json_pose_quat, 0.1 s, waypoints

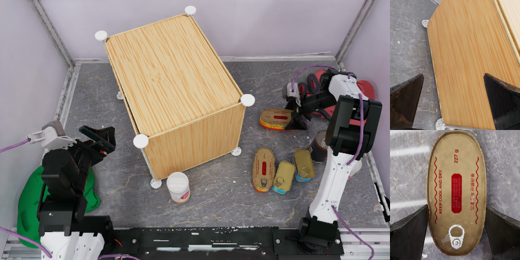R 425 -302 37, 7 76 -65, 100 -9 1, 70. L 237 292 254, 98 4 -20, 15 -82 56, 84. Camera -156 1 961, 50 3 -86, 1 -100 -3
{"right": {"position": [0.425, -0.302, 0.037], "rotation": [0.279, -0.668, -0.615, -0.311], "gripper": 0.070}, "left": {"position": [0.237, 0.292, 0.254], "rotation": [0.176, 0.734, 0.246, 0.608], "gripper": 0.084}}

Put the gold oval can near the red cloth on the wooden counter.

{"right": {"position": [0.425, -0.301, 0.027], "rotation": [0.288, -0.674, -0.606, -0.309], "gripper": 0.052}, "left": {"position": [0.237, 0.292, 0.255]}}
